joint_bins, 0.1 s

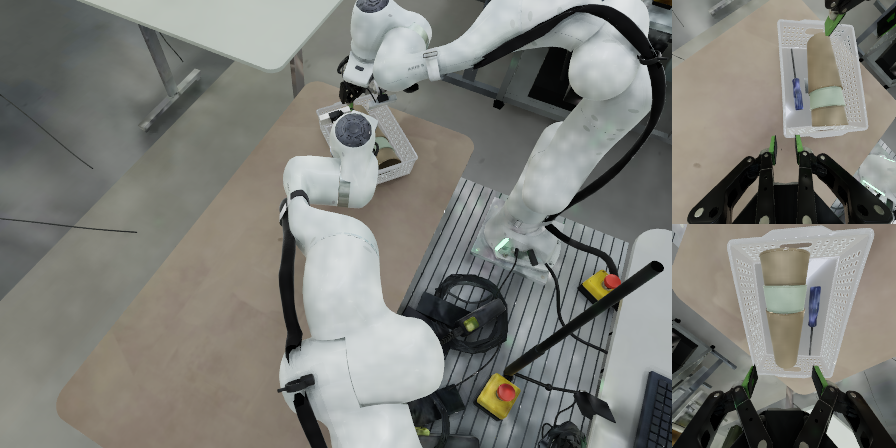R joints 2 -8 -2 -127 -10 122 -132, 517 -438 155, 5 -13 -99, 66 75 -7, 83. L joints -20 32 -40 -92 25 143 -26, 461 -224 137, 21 -39 -90, -66 -73 16, 32. Camera 155 420 1056, 24 -45 -86, -88 -47 0

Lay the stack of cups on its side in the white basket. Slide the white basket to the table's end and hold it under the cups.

done
